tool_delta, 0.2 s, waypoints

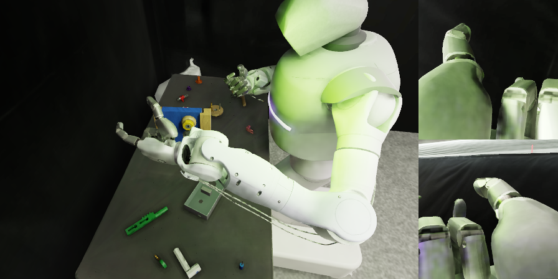R 104 487 842, -5 -85 -52, 61 -44 66, 24, tips -50 -74 198, -46 -104 196, -29 -73 101, -9 -76 96, 11 -84 87. L -179 403 484, -44 -29 85, -77 60 -19, 91, tips -59 45 197, -60 154 196, -23 80 98, -2 81 92, 15 86 84. Camera 826, 0 72 70, 100 0 0

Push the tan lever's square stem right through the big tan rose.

R432553462467442499502t500499500i500501500 L501500501500500500501t500500500i500499500m500500500
